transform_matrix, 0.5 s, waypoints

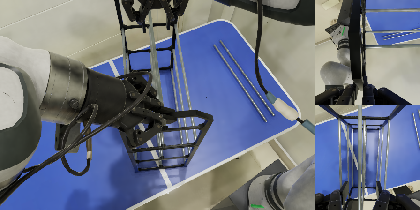R 494 -179 455, -2 1 -100, -44 -90 0, 53. L 278 -64 494, -34 -67 -66, 88 -47 1, 12. Camera 143 47 918, 35 -23 -91, -55 -84 0
right matrix: 0.898 -0.439 -0.016 0.494 -0.439 -0.898 0.005 -0.179 -0.017 0.002 -1.000 0.455; gripper: 0.053
left matrix: 0.315 0.884 -0.344 0.278 0.576 -0.467 -0.672 -0.064 -0.755 0.013 -0.656 0.494; gripper: 0.012

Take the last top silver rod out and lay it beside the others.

right matrix: 0.880 -0.474 -0.001 0.505 -0.474 -0.880 0.012 -0.174 -0.007 -0.010 -1.000 0.417; gripper: 0.054
left matrix: 0.313 0.878 -0.363 0.273 0.580 -0.479 -0.659 -0.063 -0.752 -0.004 -0.659 0.493; gripper: 0.000
